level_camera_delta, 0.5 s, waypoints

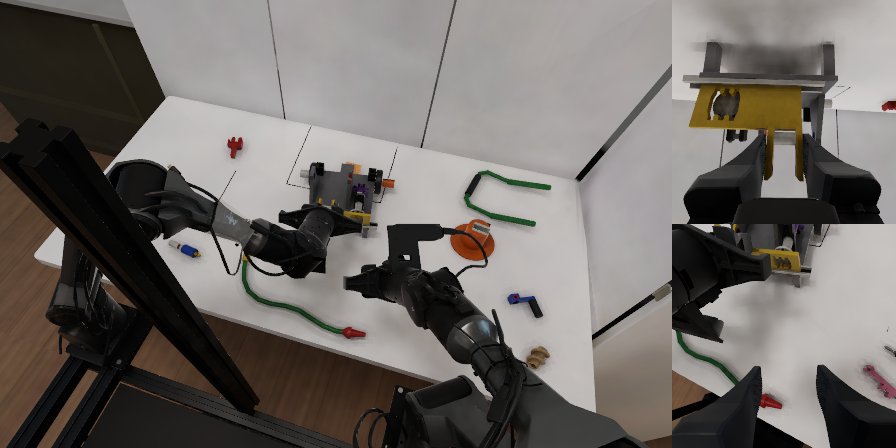R 82 652 343, -18 82 55, 98 14 10, 49. L -19 687 519, 16 53 83, -99 2 17, 32. Camera 799, 0 82 57, 100 0 0

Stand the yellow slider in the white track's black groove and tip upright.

R500500500500500500501 L503496511478500504468
